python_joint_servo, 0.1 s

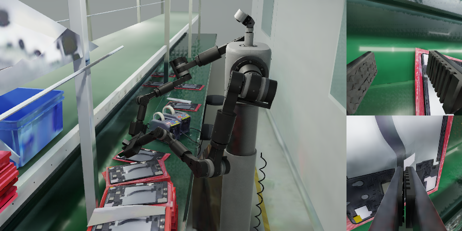R joints -27 88 7 -41 85 51 -131, 621 -47 53, 15 43 -89, 27 85 46, 2. L joints -101 -89 143 -89 26 50 -64, 644 118 95, 77 -29 -57, -15 -95 28, 50. Camera 125 1767 930, 13 -93 -34, -99 -14 0
right.servo_j([-0.477, 1.530, 0.118, -0.709, 1.489, 0.885, -2.282])
right.gripper.move(0.002)
left.servo_j([-1.766, -1.551, 2.497, -1.552, 0.451, 0.873, -1.124])
left.gripper.move(0.050)

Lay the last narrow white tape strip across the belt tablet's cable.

right.servo_j([-0.478, 1.534, 0.120, -0.702, 1.489, 0.886, -2.285])
right.gripper.move(0.000)
left.servo_j([-1.762, -1.555, 2.497, -1.549, 0.454, 0.874, -1.127])
left.gripper.move(0.048)
